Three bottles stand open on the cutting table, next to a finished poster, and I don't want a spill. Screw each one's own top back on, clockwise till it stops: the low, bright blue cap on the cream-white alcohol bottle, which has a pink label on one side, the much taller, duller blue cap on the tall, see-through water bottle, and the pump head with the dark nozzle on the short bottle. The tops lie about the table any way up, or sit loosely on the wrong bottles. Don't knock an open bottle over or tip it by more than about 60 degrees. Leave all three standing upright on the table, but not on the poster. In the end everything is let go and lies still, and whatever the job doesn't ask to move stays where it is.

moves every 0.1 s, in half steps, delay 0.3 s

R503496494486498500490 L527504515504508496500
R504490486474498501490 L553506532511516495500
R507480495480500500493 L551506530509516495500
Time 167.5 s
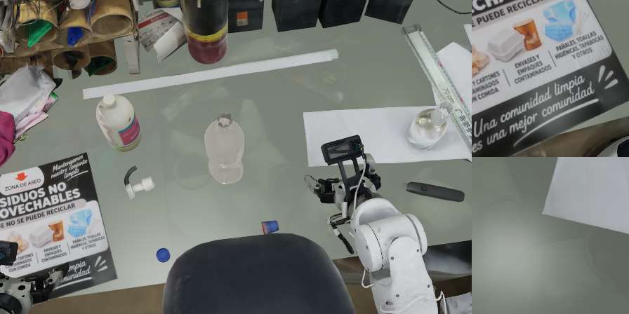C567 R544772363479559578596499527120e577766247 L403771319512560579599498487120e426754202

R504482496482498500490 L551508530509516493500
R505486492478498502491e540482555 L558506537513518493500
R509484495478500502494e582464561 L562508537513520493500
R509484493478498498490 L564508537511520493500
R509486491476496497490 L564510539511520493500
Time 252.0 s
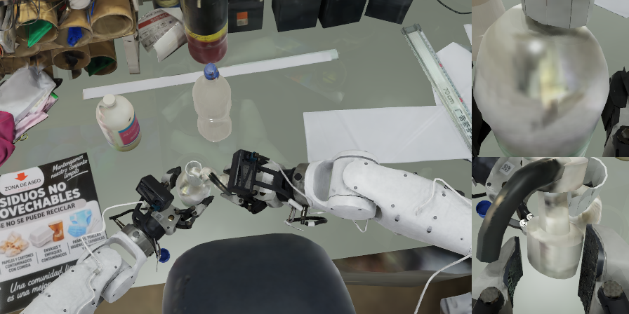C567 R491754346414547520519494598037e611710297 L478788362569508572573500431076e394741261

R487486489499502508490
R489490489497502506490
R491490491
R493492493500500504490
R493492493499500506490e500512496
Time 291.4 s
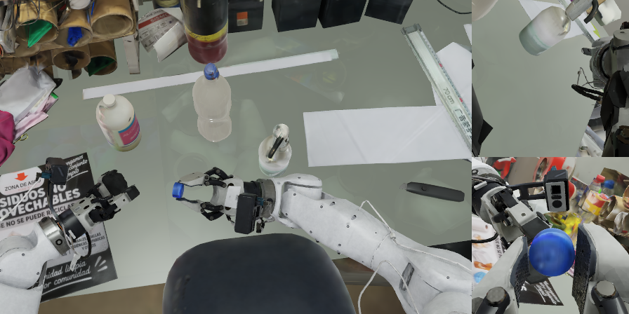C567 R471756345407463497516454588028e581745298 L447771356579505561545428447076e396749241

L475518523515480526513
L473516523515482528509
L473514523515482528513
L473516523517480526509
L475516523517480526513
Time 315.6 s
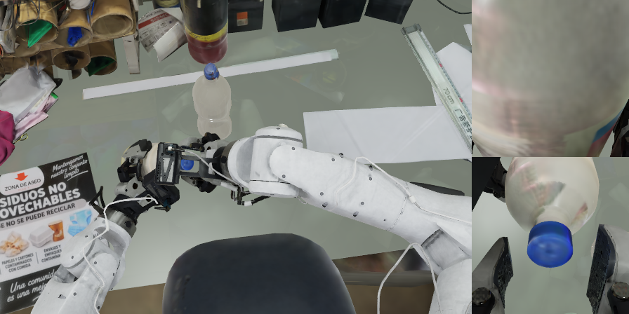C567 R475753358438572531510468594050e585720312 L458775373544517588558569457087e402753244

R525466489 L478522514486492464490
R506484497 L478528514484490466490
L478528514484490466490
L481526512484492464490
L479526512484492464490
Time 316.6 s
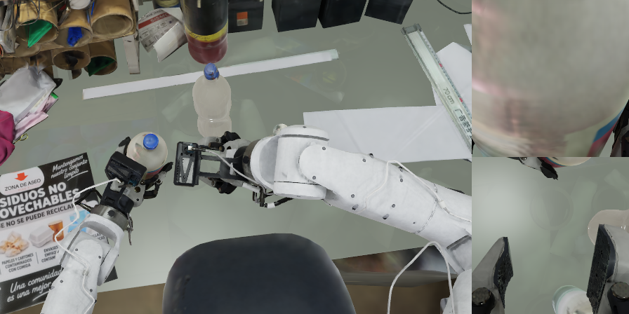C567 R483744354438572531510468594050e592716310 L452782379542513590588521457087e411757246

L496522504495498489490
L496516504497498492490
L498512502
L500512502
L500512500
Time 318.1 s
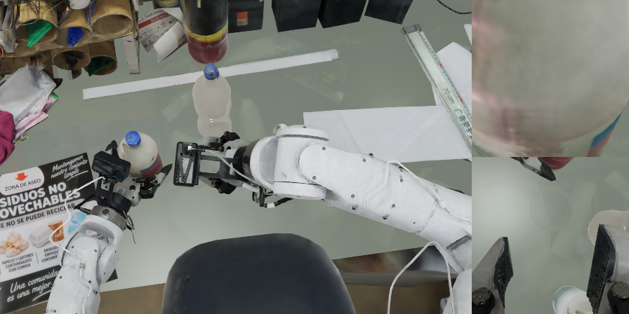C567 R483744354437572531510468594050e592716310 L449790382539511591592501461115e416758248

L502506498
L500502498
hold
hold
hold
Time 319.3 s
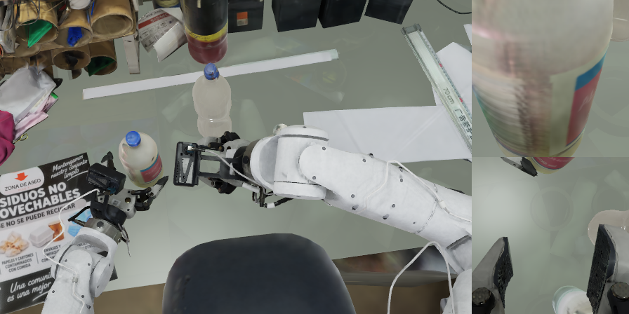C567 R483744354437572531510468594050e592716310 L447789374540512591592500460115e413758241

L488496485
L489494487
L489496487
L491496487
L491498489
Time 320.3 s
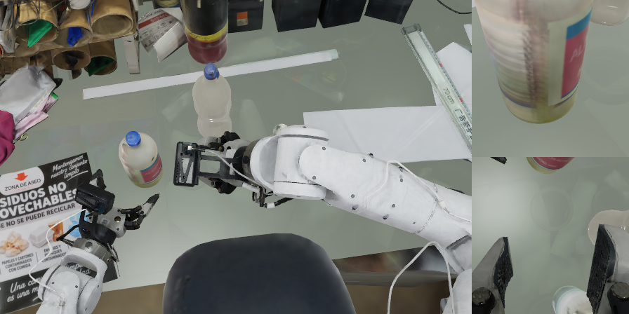C567 R483744354437572531510468594050e592716310 L443788364540512591592500460115e409757231

hold
hold
L496500502
hold
hold
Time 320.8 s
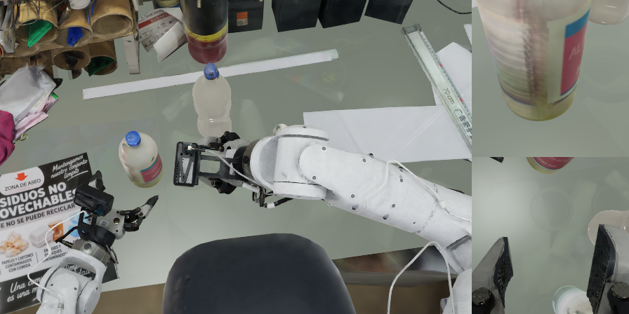C567 R483744354437572531510468594050e592716310 L443787364540512591592500460115e408756231

hold
hold
hold
hold
hold
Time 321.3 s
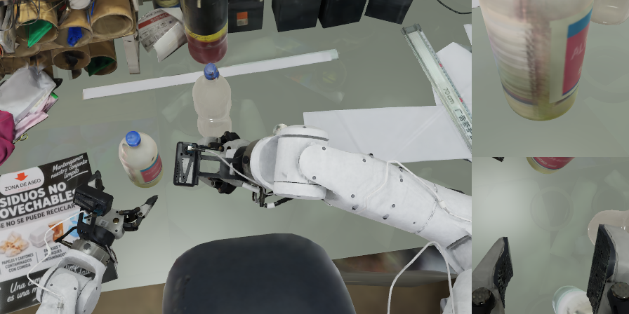C567 R483744354437572531510468594050e592716310 L443787364539512591592500460115e408756231

hold
hold
hold
hold
hold
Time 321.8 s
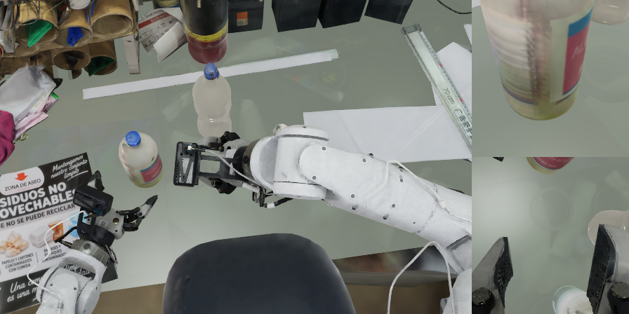C567 R483744354437572531510468594050e592716310 L443787364539512591592500460115e408756231

done
